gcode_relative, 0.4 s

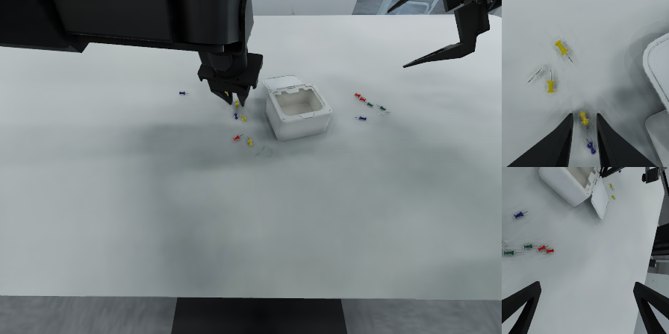R 606 -254 111, 13 74 -66, 61 47 64, 99. L 548 59 15, 20 -4 -98, -22 -98 0, 25. Base. Camera 216 23 288, 51 1 -86, 1 -100 -1

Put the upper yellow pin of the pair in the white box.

T1 G91 G1 X0.0 Y0.0 Z0.0 A0.0 B0.0 C0.0 S100.0
T2 G91 G1 X-0.1 Y-0.1 Z-2.0 A0.0 B0.0 C0.0 S22.9
